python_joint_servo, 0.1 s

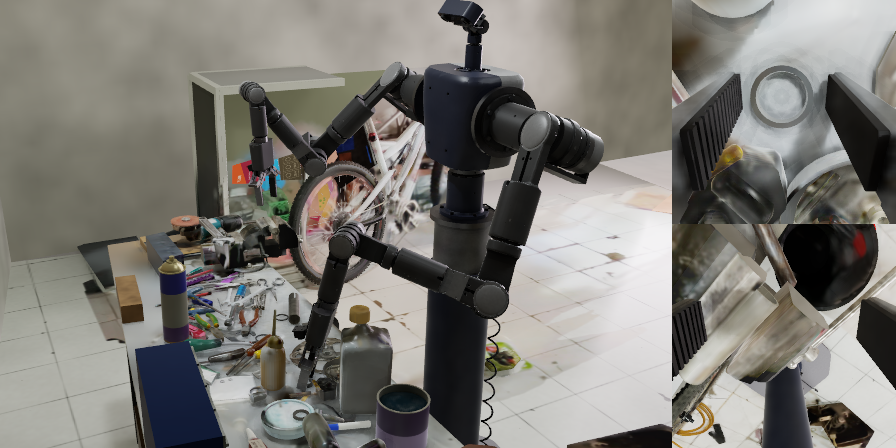R joints -53 67 94 -103 26 145 48, 447 -429 188, -7 1 -100, -72 -70 5, 75. L joints -114 -77 125 -95 -23 93 -2, 569 327 18, 21 -12 -97, -57 -82 -3, 48. Camera 994 1675 901, -32 -88 -34, -94 35 0
right.servo_j([-0.919, 1.170, 1.647, -1.804, 0.446, 2.534, 0.842])
right.gripper.move(0.075)
left.servo_j([-1.995, -1.341, 2.178, -1.665, -0.405, 1.632, -0.039])
left.gripper.move(0.048)

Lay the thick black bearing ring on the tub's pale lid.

left.servo_j([-1.994, -1.341, 2.178, -1.665, -0.405, 1.631, -0.041])
